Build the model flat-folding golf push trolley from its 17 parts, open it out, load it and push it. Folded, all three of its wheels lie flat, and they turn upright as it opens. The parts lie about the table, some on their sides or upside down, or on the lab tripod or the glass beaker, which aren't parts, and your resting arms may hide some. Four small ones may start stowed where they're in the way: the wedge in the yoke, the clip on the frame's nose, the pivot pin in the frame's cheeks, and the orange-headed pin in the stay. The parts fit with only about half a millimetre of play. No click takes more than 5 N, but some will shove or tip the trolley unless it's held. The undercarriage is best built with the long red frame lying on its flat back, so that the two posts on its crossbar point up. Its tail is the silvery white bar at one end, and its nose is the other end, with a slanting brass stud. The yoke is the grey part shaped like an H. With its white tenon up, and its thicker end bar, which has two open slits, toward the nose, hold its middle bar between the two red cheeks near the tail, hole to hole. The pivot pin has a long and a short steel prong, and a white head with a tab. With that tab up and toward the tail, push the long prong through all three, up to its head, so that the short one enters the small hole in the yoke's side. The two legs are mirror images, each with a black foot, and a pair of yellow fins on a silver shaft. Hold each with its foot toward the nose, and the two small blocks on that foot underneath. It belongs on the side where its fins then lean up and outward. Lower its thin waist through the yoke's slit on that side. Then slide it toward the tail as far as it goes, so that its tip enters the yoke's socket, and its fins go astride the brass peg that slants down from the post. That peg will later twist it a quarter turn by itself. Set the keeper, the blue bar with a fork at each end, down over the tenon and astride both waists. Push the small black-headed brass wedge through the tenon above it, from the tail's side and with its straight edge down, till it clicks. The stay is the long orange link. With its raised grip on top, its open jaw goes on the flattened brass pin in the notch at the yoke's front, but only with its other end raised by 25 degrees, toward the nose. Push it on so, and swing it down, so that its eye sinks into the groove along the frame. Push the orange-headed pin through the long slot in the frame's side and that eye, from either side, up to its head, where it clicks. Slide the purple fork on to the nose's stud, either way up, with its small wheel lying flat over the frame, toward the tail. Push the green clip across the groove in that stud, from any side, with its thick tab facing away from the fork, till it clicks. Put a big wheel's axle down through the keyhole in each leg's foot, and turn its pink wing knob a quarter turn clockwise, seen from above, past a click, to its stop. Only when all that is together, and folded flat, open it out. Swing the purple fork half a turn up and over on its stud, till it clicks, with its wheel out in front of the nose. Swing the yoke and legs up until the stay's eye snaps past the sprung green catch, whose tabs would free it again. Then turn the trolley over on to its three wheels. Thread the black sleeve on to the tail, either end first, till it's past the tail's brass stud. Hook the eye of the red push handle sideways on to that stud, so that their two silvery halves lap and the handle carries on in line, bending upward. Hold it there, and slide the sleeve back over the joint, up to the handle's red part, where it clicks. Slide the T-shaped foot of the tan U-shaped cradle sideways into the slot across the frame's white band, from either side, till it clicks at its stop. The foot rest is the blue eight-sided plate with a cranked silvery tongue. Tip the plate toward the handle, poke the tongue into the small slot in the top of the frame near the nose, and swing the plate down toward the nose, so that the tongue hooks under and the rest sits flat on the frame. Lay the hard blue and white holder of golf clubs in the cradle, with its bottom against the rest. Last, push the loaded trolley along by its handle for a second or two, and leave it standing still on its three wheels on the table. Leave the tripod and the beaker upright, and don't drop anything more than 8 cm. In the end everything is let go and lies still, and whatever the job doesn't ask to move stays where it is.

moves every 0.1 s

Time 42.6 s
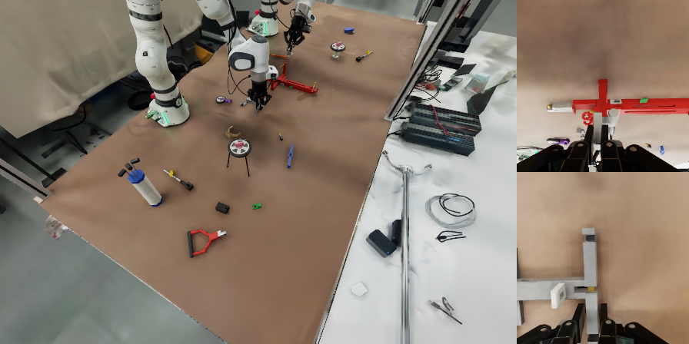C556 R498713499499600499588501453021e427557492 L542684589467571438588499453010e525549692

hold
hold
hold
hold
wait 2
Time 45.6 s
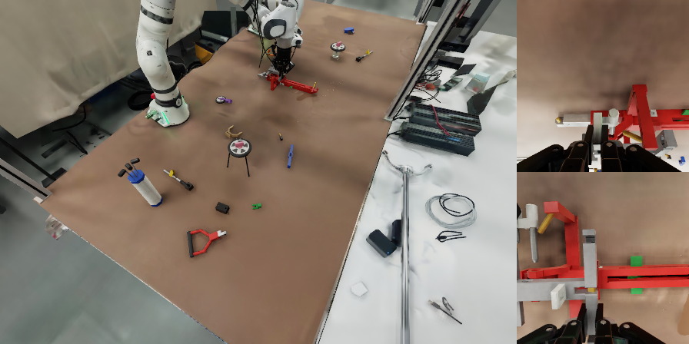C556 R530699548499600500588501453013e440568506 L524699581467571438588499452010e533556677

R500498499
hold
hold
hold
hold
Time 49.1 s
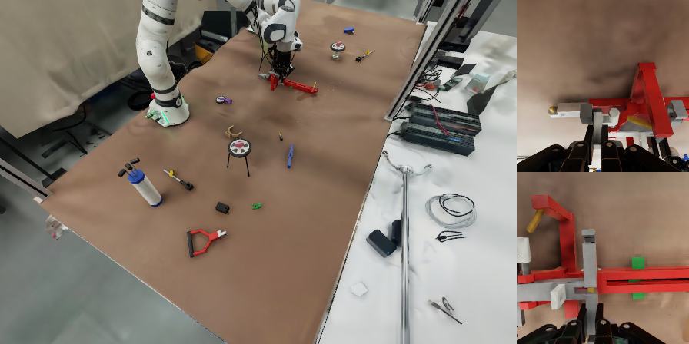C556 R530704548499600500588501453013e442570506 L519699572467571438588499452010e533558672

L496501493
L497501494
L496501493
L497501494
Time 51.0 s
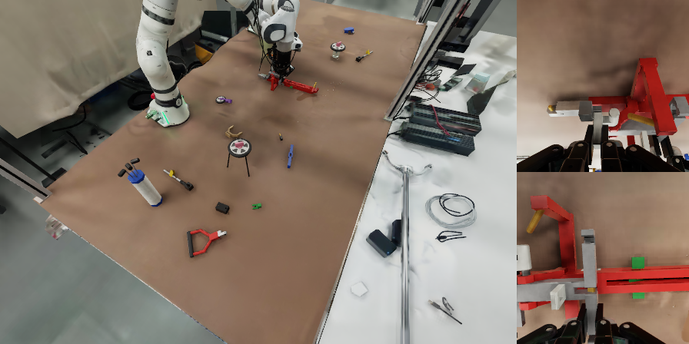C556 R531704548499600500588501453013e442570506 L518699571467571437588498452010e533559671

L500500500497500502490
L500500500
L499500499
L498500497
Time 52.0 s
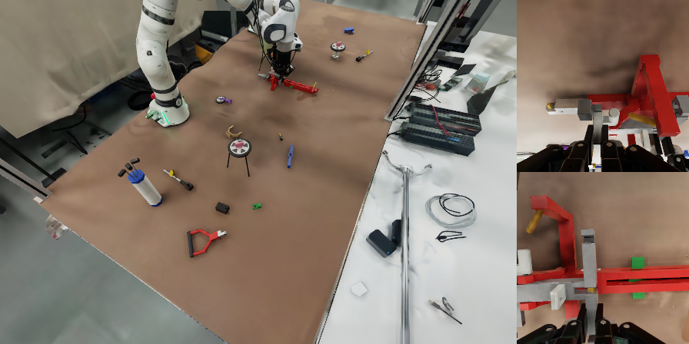C556 R531704548499600500588501453013e442570506 L518699570467569436588499452010e534559670

hold
hold
hold
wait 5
R499500501500500500514 L499500498500500501514
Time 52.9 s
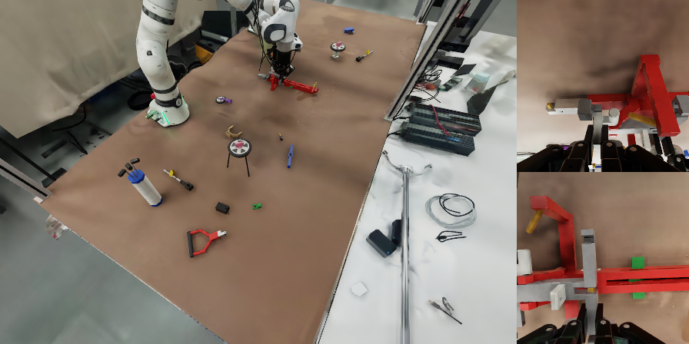C556 R531704548499600500588501453013e442570506 L518699570467569436588499453010e534560670

R499500501500500500511 L499500498500500501510
R499500501500500500511 L499500499500500500510
R499498500 L503501503
R499496500 L502500502
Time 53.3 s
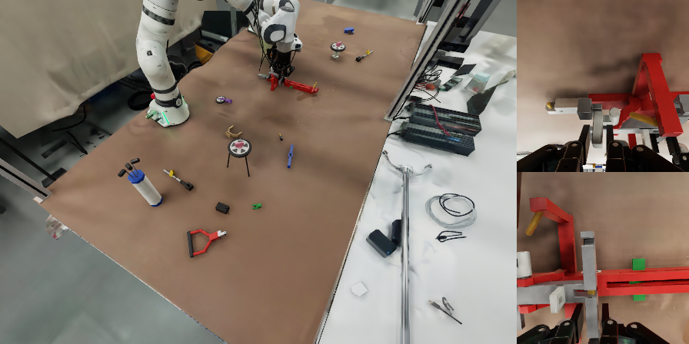C556 R531704548499600500588501453024e442570507 L517699569467569436588499453020e534560670

R498498500
hold
hold
hold
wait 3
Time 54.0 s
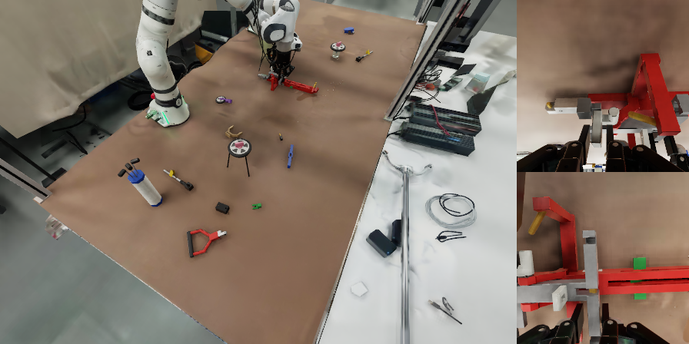C556 R530704548499600500588501453024e442570506 L518699569467569436588499453020e533559671

R500491500500500500512 L502494505500500500519
R501483500500500500512 L505489510500500500519
R491472487499511500510 L499474517501506500518
R482469474499522501500 L490464520502512500509
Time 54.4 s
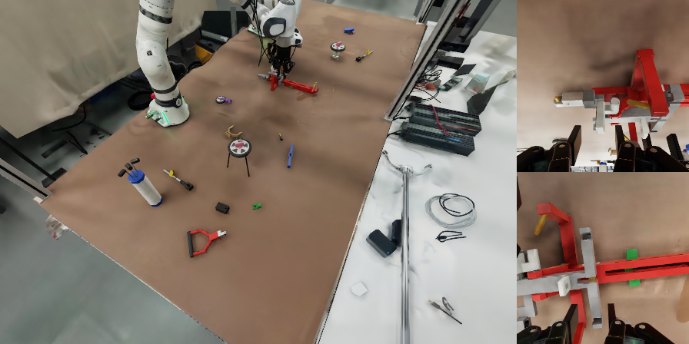C556 R529696545499600499582500442036e437566505 L518692574464570438585498448039e531556676

R471477458499532500500 L471473515507520499500
R481491474500521500500 L472491507506516499500
R479498471500522499500 L465501500508520498500
R489499485500517499500 L478500499505515498500
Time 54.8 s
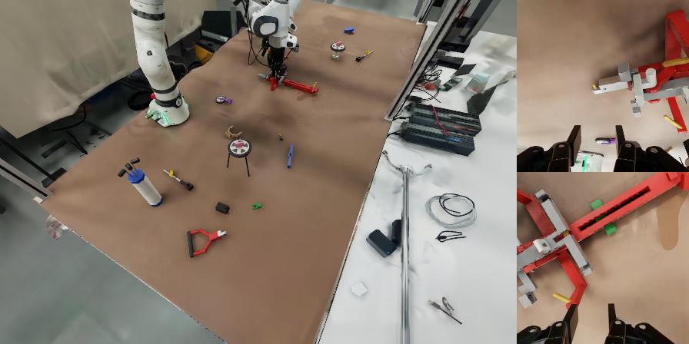C556 R520691532499600499555500417037e428558500 L505687577451575456568502427040e525552682

R478493467499522499500 L470502507510519495500
R486496482500517500500 L479505508506515494500
R478497468500522500500 L472508512510519492500
R489498483500517499500 L482505507506515494500
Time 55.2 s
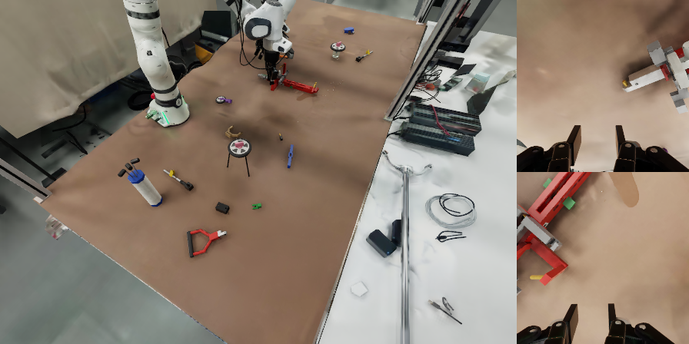C556 R512689521498600499527499404037e420554495 L494689582449584479547506412040e524553680

R478496468499522499500 L482510512510518489500
R487497482500517499500 L492509509506513491500
R478496467499522499500 L486515516511518485500
R474494460499535499500 L491518518510525478500
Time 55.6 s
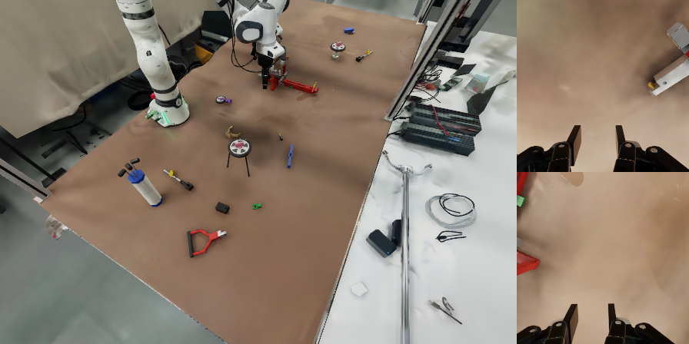C556 R506688512499600499498499400037e413551491 L489693588458591497528510405040e523554678

R464494446499540499500 L496523520511527470500
R465492447499540498500 L508521508505525467500
R466494451499540499500 L517519502502524466500
R466494451499539499500 L520513488496523466500
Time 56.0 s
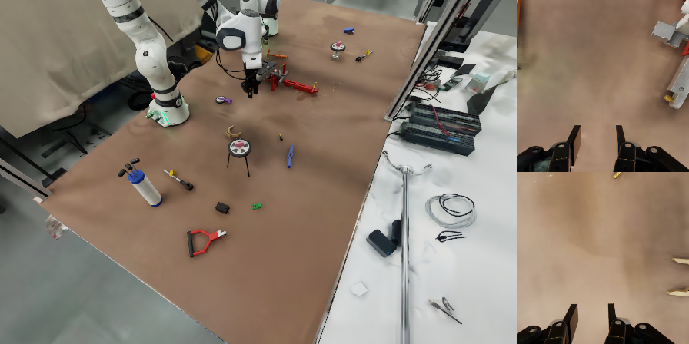C556 R489685487499600499434499425037e395548483 L492702594513598514492515401040e515558670

R466494449499539499500 L519508479492522467500
R465495449498540499500 L515502468487521469500
R465497449498539499500 L511498461484521470500
R466499449499539499500 L504500455482520475500
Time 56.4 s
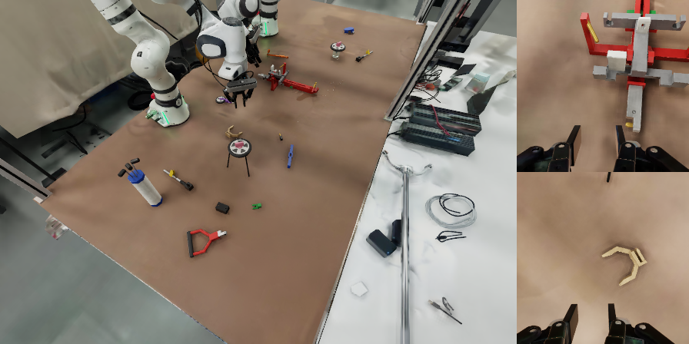C556 R475683465500600498402499478037e380548483 L498701581556582484465506406040e505562664

R466500449499540498500 L500506455482519480500
R466501449499539499500 L505514470490511490500
R466502449498539499500 L509515486497503498500
R466504449499540499500 L507507495
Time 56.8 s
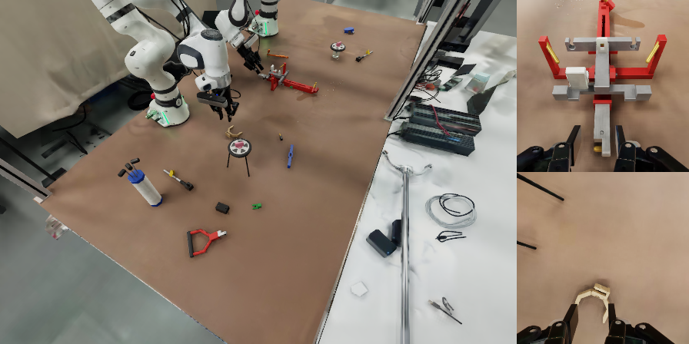C556 R460684443500600498408501539037e372549487 L502706571563570468454500411040e500568659

R467505449498540498500 L500502496
R466506449499539498500 L495501500
R466506449499539499500 L496501500
R467507448499539499500 L498501500
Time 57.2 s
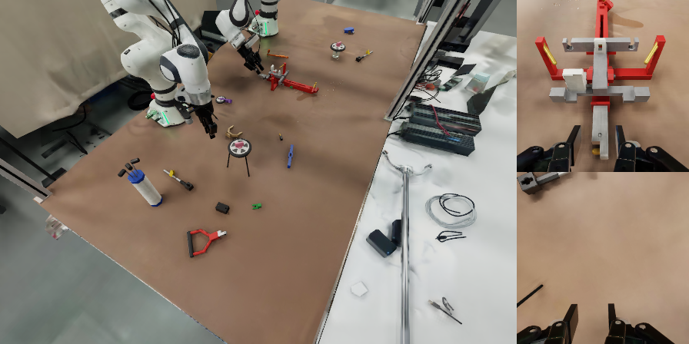C556 R444686422501600497448503585037e376548489 L501706571563571467454500411040e500568659

R469506448499539499500 L498501499
R468506448499540498500 L498501499
R468506448500540498500 L498501499
R468507449500539498500
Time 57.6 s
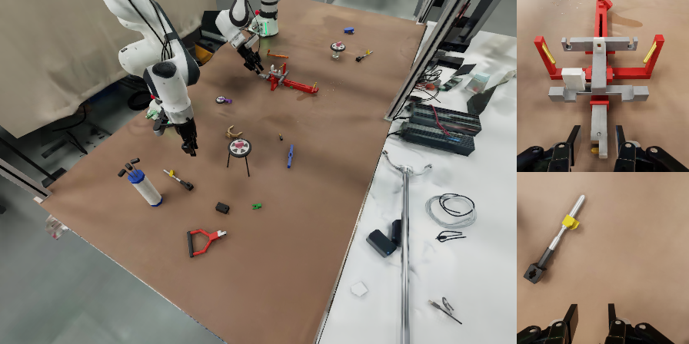C556 R430689401501600495508505600037e384547483 L501706571562571467453500412040e500568659

R468508448500539498500
R470510450499538498500
R472512454500536499500
R486517473500519499500
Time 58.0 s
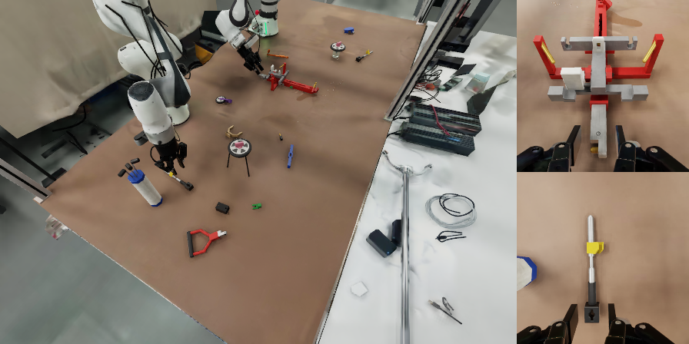C556 R417693382501600494558504582037e392549471 L501706571562571467453500412040e500568658

R497519490500504500500
R503512501
R501503499
R500498498
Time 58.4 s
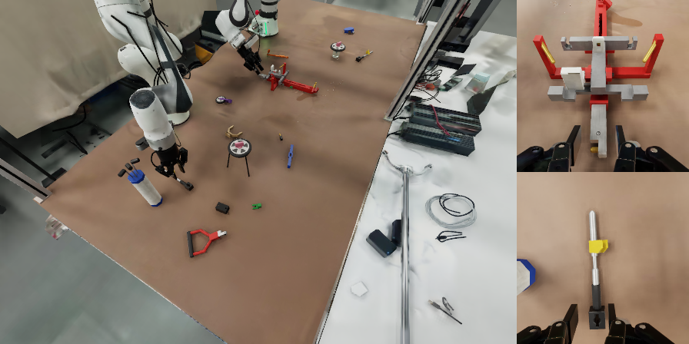C556 R417697381501600494559504581037e395550466 L501706571562571467453500412040e500568658

hold
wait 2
R500505499 L502503499
R501510499 L505505498
R502524498500499500500 L510511495
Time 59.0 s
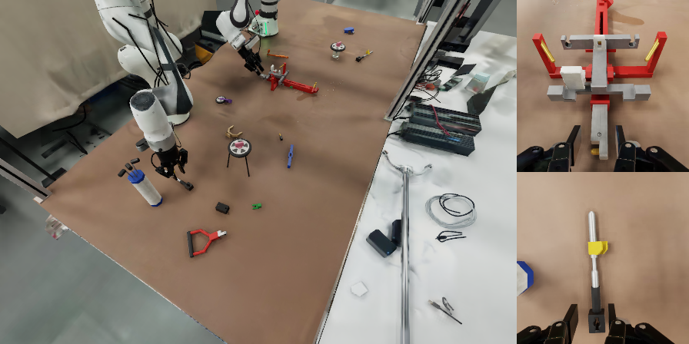C556 R417700381501600495559504581037e397551463 L502708570562571468454500411040e501569657

R503534497500498499500 L513514492
R502533496 L510513493
R501524495 L506508495
R501511497 L503502497
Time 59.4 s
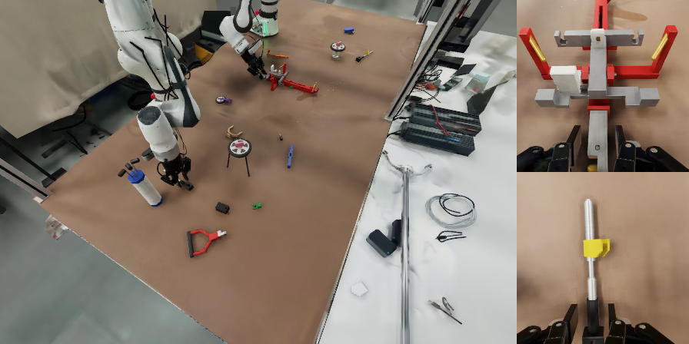C556 R417712380502600495558503581037e404555454 L506712568562571468454500411040e501572654

R501506499 L503501498
R501503499 L502501499
R500502499
hold
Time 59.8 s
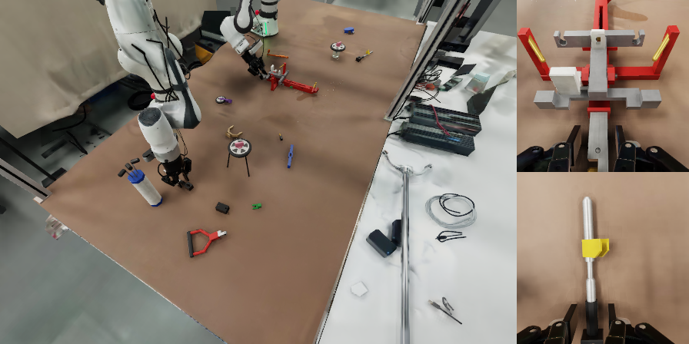C556 R417712380502600495558503581037e405556453 L506712568562571468454500411040e501572654

hold
hold
hold
hold
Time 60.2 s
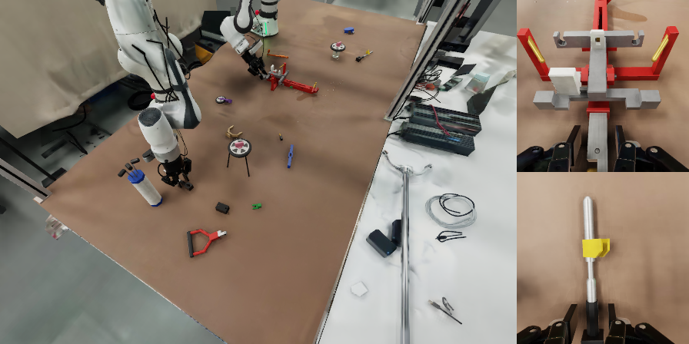C556 R417713380502600495558503582037e405556453 L506712568562571467453500411040e501572654

hold
hold
hold
R500500500500500500463 L500500500500500499460
R500499500500500500463 L500499500500500499460
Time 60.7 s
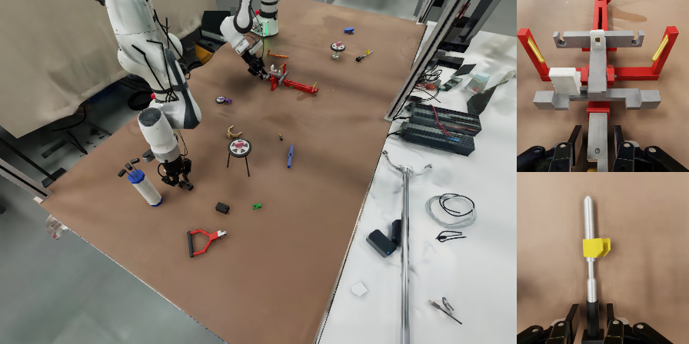C556 R418713380502600495558503582028e405556453 L506712568563571467453500412033e501572654

R500500500500500500466 L500500500500500500462
R500500500500500500476 L500500500500500500472
R500500500500500500486 L500500500500500500479
R500500500500500500487 L500500500500500500479
R500500500500500500487 L500500500500500500479
hold
R500491500
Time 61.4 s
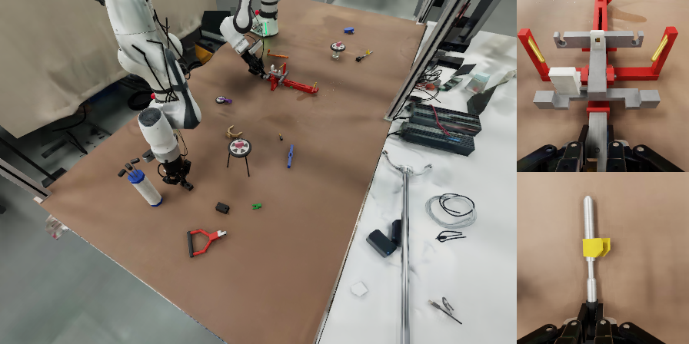C556 R418712380502600495558503582013e404555454 L506712568563571467453500412021e501572654

R500482500
R508467510501488501490
R515459519501476502490
R524460530500467502490
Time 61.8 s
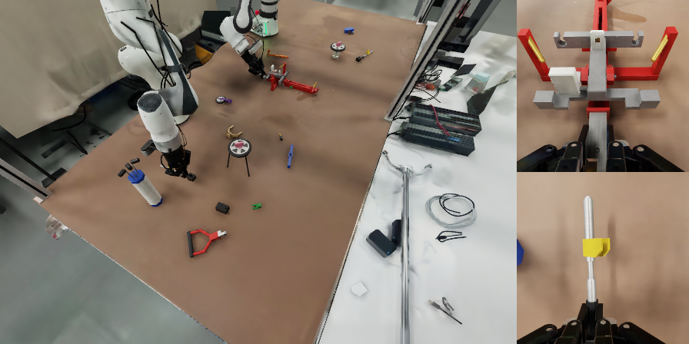C556 R423699384502600495535504594013e397550465 L506712568563571467453500412021e501572654

R526467534500461502490
R530473537500459502490
R530472535500459502490
R530471536500460502490
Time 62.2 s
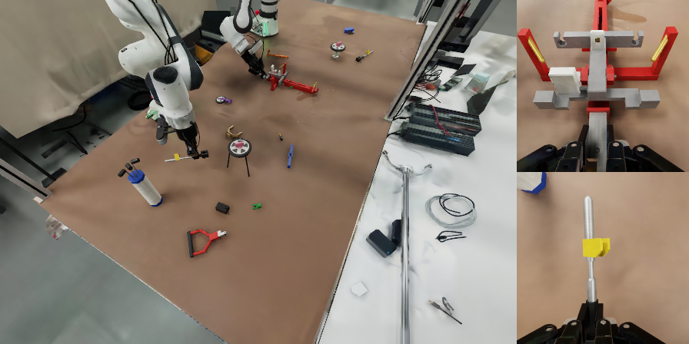C556 R436687399502600496472505596013e387547481 L506712568563571467453500412021e501572654

R530472536500460502490
R531474537499459502490
R530475537500459502490
R530478539500459502490
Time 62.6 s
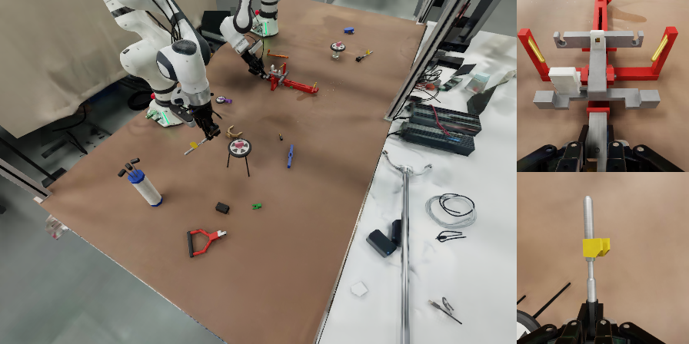C556 R450676415502600496420504560013e377548490 L506712568563571467453500412021e501572654

R531481539500459502490
R532486541500460502490
R531489541500460503490
R532492543500459502490
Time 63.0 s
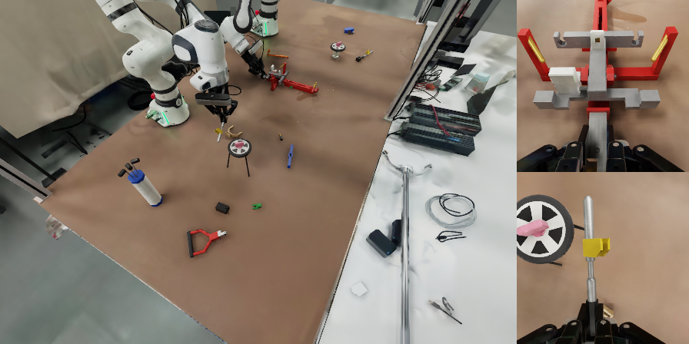C556 R465670432501600496400501501013e373549490 L506712568563571467453500412021e501572654

R532495543500459502490
R530500544500460502490
R530504544500460502490
R531507544501460502490
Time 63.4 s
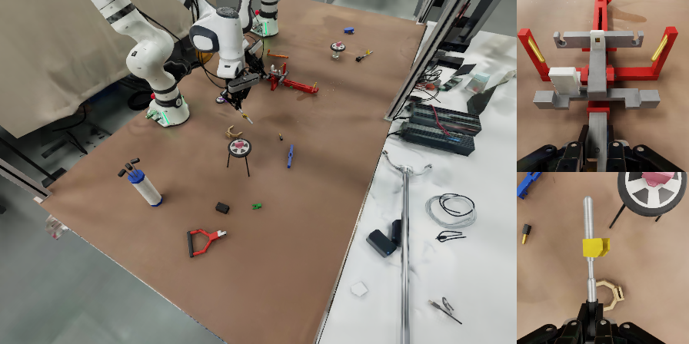C556 R478671451501600496419498441013e376548486 L506712568563571467453500412021e501572654

R531508543501460501490
R531508543500459501490
R531508544500459501490
R531508544500460502490
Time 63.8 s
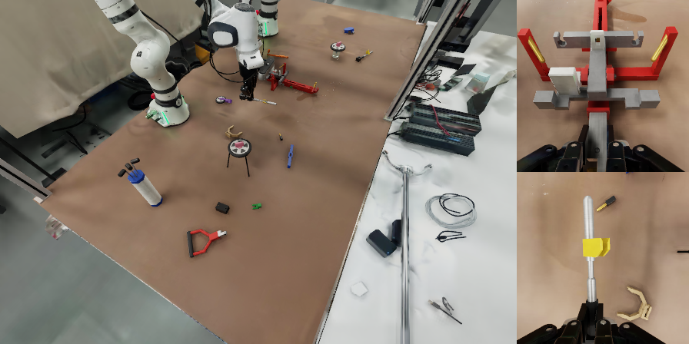C556 R491674471501600496470497405013e387547484 L506712568563571467453500412021e501572654

R531508543500460502490
R531508544500459502490
R531508544500459502490
R532508544501460502490
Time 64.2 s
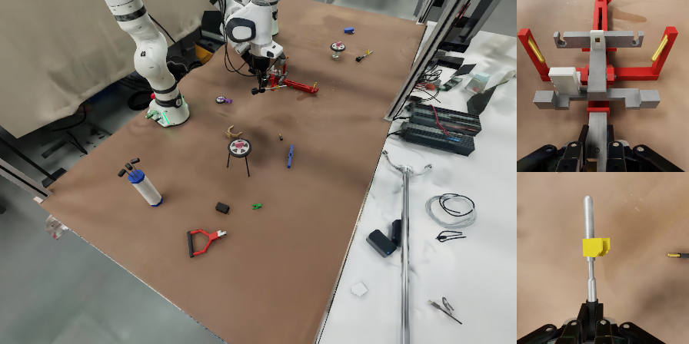C556 R504678490500600496533496406013e402548486 L506712568563571467453500412021e501572654

R532508543501460501490
R531508544500459501490
R531507543500459501490
R531508544500460502490
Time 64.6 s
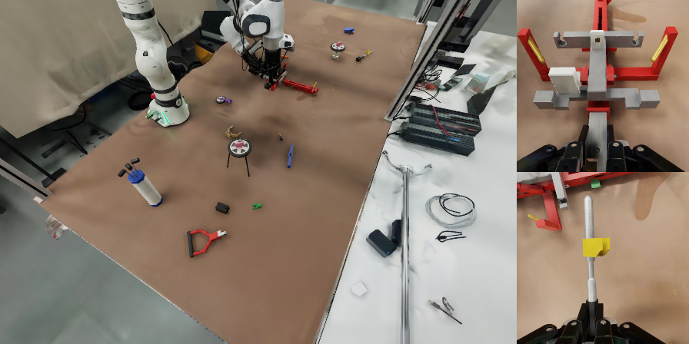C556 R516681509501600497583497444013e416552491 L506712568563571467453500412021e501572654

R531507542500460502490
R531507544499459502490
R531507543499459501490
R532508542499460501490
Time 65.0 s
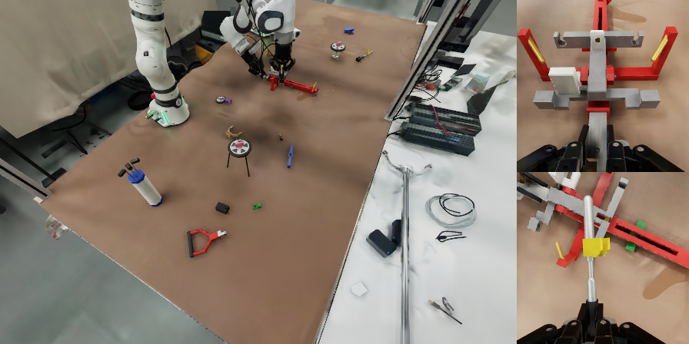C556 R529685529501600498600499505013e430559497 L506712568563571467453500412021e501572654

R532508542500460502490
R532507543499459502490
R532507543499459501490
R531510542499459501490
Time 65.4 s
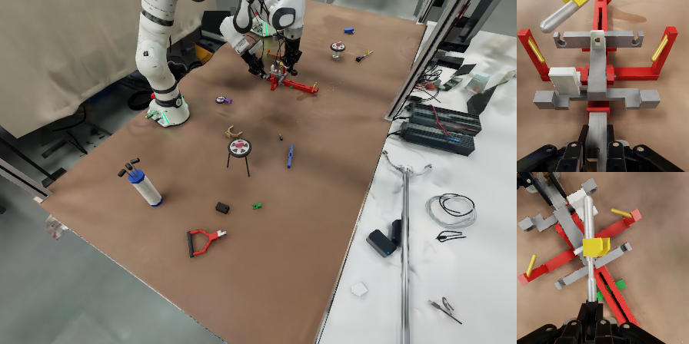C556 R542689548501600498577500564013e443570502 L506712568563571467453500412021e501572654

R531512541499459501490
R525521529499471501490
R517529519499482501490
R508521506499491500490
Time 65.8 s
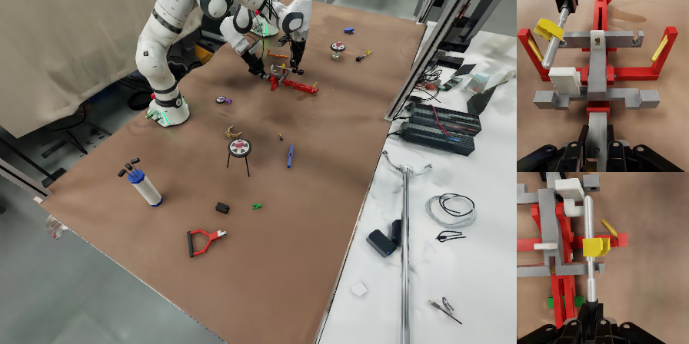C556 R550699559500600498547501588013e454583506 L506712568563571467453500412021e501572654

R505507502
R501496498
R499498498
R499501498
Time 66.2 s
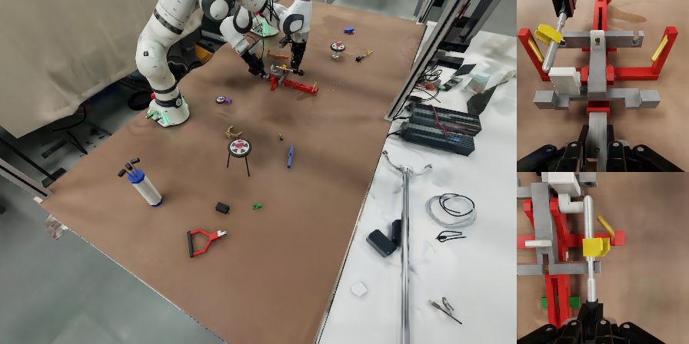C556 R551700560501600499546501589013e455585506 L506712568563571467453500412021e501572654

hold
hold
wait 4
R500500501
R500500501501499501490
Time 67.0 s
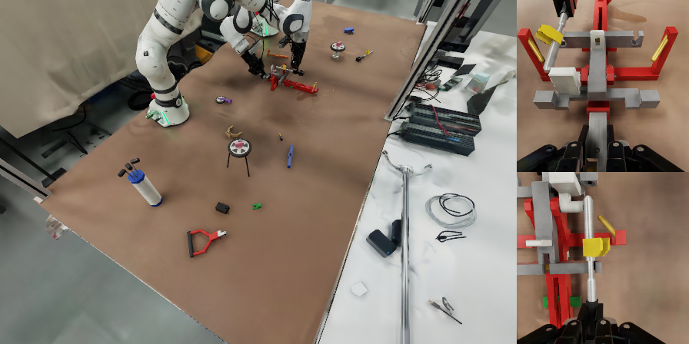C556 R551700559501600498546501589013e455585506 L506712568563571467453500412021e501572654

R500501501
R500502500
R500506501
R500508502
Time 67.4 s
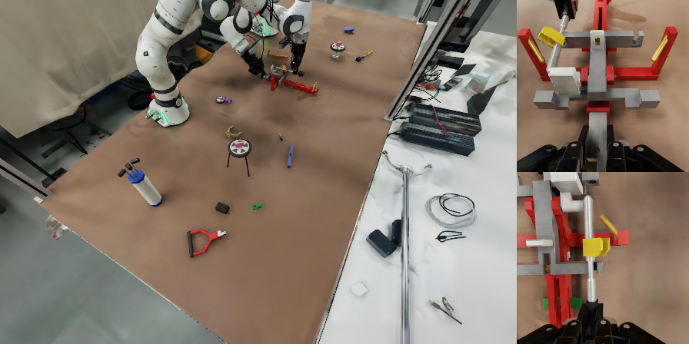C556 R551701559500600498546501589013e455585506 L506712568563571467453500412021e501572654

R501510502
R501510501
R498506503
R495502504
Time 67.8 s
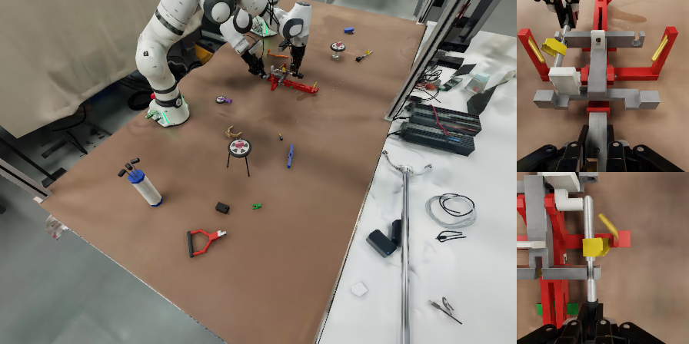C556 R550704560500600499546501589013e456587506 L506712568563571467453500412021e501572654

R492499505
R492499504
R493500504
R493501504
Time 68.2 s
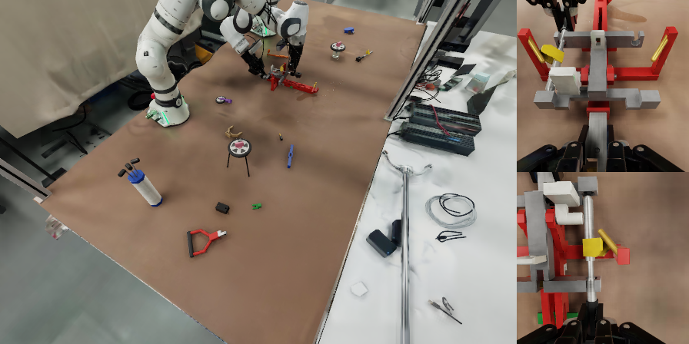C556 R547704562500600499546501589013e455585507 L506712568563571467453500412021e501572654

R495500503
R495499503
R495500503
R494500503
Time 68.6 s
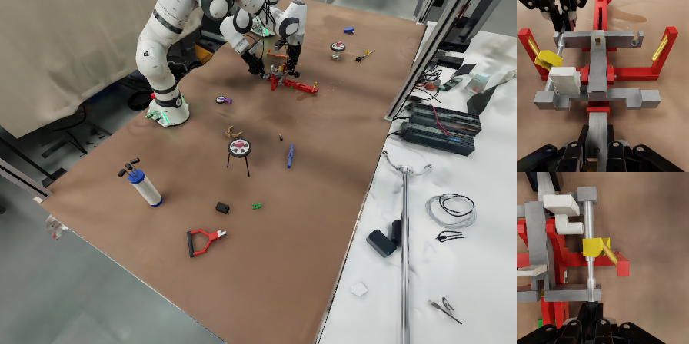C556 R545704563500600499546501589013e454584507 L506712568563571467453500412021e501572654

R497500502
hold
hold
hold
R499500500500500500514 L500500500500500500514
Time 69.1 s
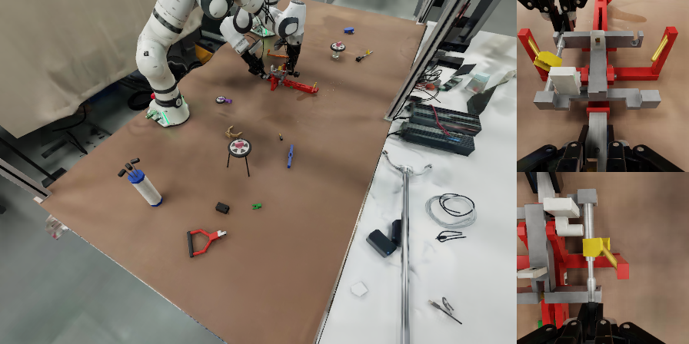C556 R545704563500600499546501589013e454584507 L506712568563571467453500412021e501572654

R499500500500500500510 L500500500500500500511
R499500500500500500510 L500500500500500500511
L500500500500500500505
hold
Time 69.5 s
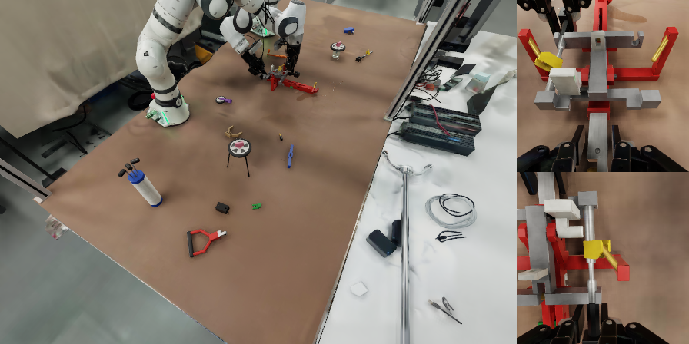C556 R545704563500600499546501589022e454583507 L507712568563571467453500412032e501572654

hold
hold
hold
R500500500500500500516 L494494502500500500505
R500500500500500500516 L489488505500500500505
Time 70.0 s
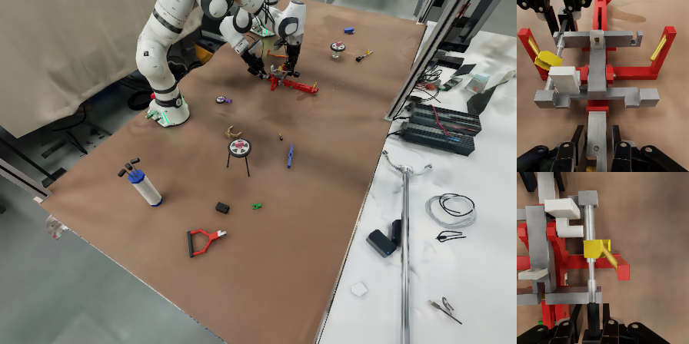C556 R545704563500600499545501589031e454583507 L505711568562571467453500412035e501570656

R500500500500500500513 L490474521499498502500
L496466536499496505500
L512464550498494508500
L522469552497493510500
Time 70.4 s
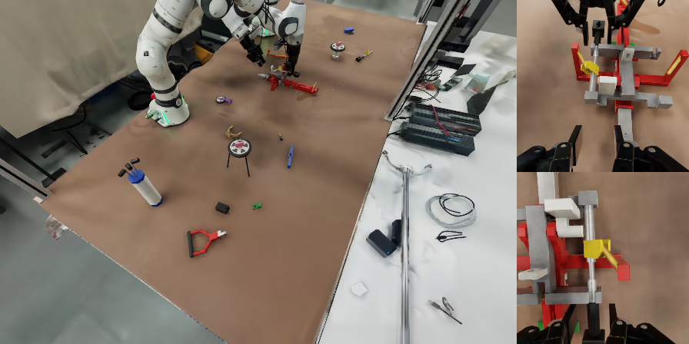C556 R545704563500600499545501589039e453583507 L506698583559574469460493409037e505559671

L529475554498492510500
L528474552498493510500
R500491501 L533472545497493509500
R500482501 L539471540497493510500
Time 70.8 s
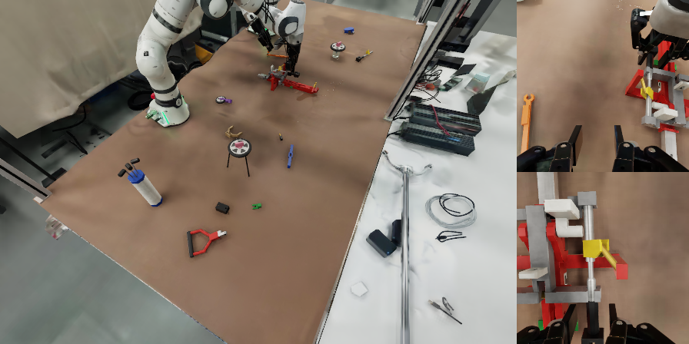C556 R545702563501600499545501589039e452581506 L519687602552581472473484405037e513548696

R486467502499500498500 L548472526498492510500
R472460504498500496500 L551472515499492510500
R450468507496500493500 L554475500499492509500
R441482508496501491500 L553478491499493510500
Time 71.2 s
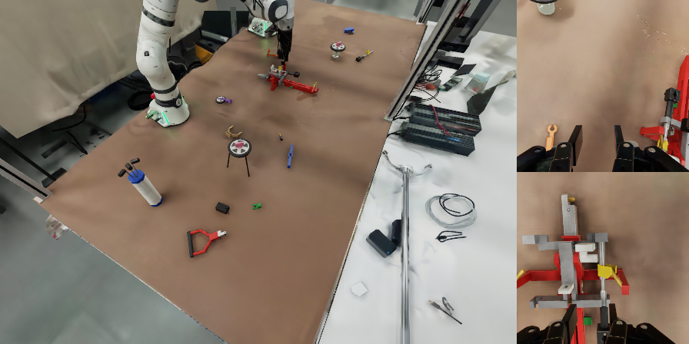C556 R531688566508600495546501589039e440569506 L542675606544586475488479403037e518546714

R438505509496501491500 L553480483499493509500
R441516507496500491500 L552480479499492509500
R450528506496500491500 L551483478499492509500
R455534505497500491500 L553486478500492509500
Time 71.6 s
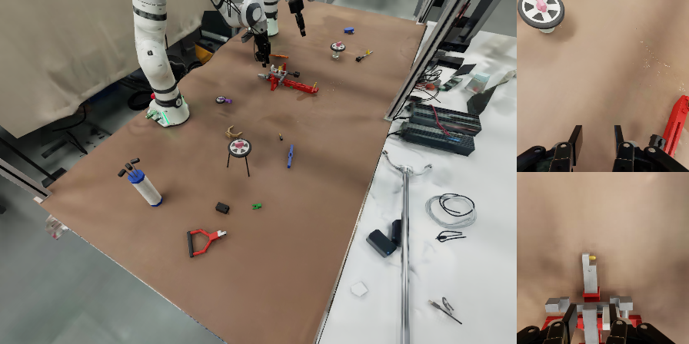C556 R506695570520597489545501589039e428561508 L565667598535591479503476403037e522546710

R480530500498501495500 L557490484500492509500
R501522498 L558493487500491509500
R512509498 L559500494500491509500
R504503500 L560505498500492508500
